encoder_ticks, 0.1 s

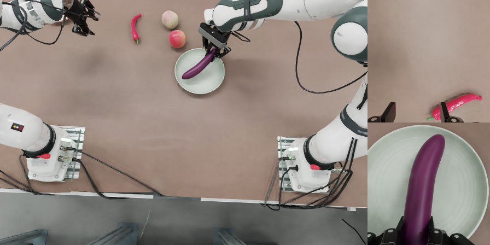R joints 19 27 20 -117 18 135 -118, 404 -118 65, -32 23 -92, 63 78 -2, 32. L joints -13 -3 -1 -146 -31 152 -66, 476 377 152, 15 -24 -96, 96 -20 20, 60. Camera -178 -19 1064, 27 1 -96, 4 -100 1
2263,2357,2277,721,2251,3589,709,32,1895,2018,2038,386,1695,3782,1296,60

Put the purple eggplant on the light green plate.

2269,2369,2275,720,2254,3620,717,0,1938,2057,2087,395,1672,3813,1457,60
